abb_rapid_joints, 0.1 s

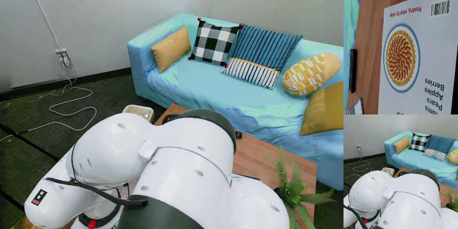R joints -75 40 -3 -127 71 118 -33, 238 -368 71, 73 35 -59, -53 -25 -81, 62. Camera -26 -309 887, 55 42 -73, 60 -80 -1
MoveAbsJ [-75.1,40.5,-3.0,-127.1,70.6,118.1,-32.8], vmax, fine, tool0;
g_MoveTo 61.6;

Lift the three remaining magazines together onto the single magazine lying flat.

MoveAbsJ [-80.9,53.1,-2.0,-116.8,69.5,106.1,-36.7], vmax, fine, tool0;
